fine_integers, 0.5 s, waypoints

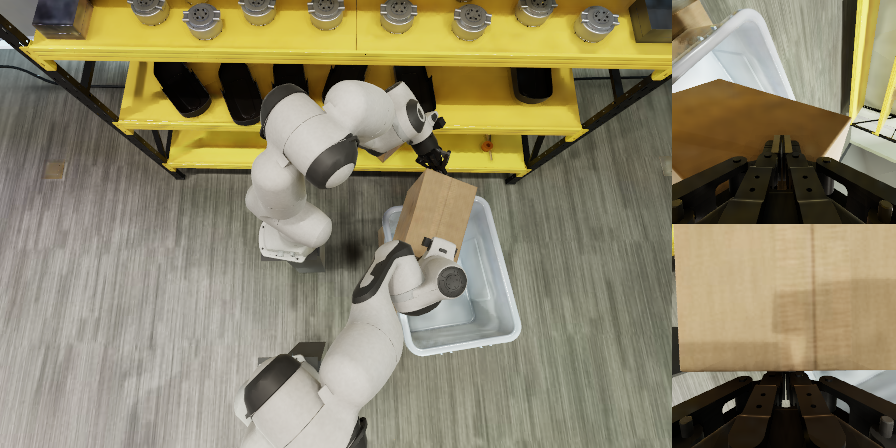R 389 131 572, 2 25 -97, 93 -36 -7, 1. L 481 424 592, 58 -54 -61, 61 -22 76, 2. Camera 125 4 1648, 0 23 -97, 100 -2 0
38914,13104,57222,-24304,-16496,-2389,135,48144,42369,59166,19315,11552,3052,175

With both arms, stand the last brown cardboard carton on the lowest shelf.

36395,18458,60501,-21439,-18914,-2835,45,38772,44247,60189,17568,13192,4514,136
